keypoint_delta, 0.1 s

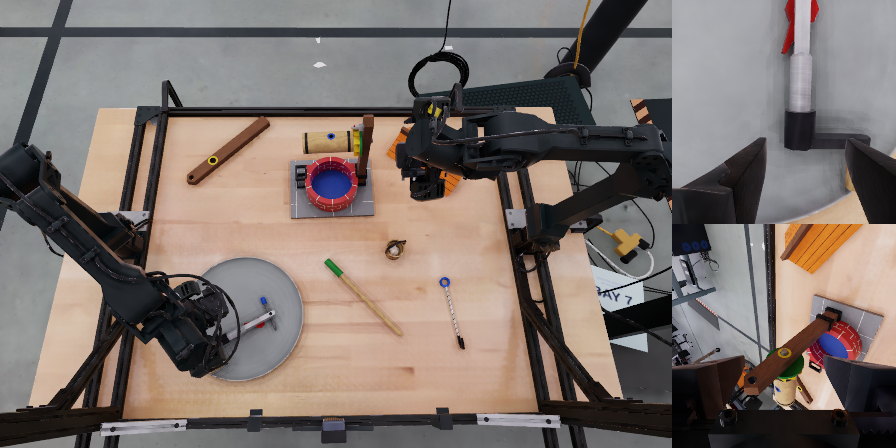R 151 686 429, -37 72 59, 4 65 -76, 79. L -233 868 96, 26 96 -8, 46 -20 -87, 42. Camera 933, 2 93 36, 100 -2 0

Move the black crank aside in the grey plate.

R500500500500497503500503497 L502508499498502505502500498
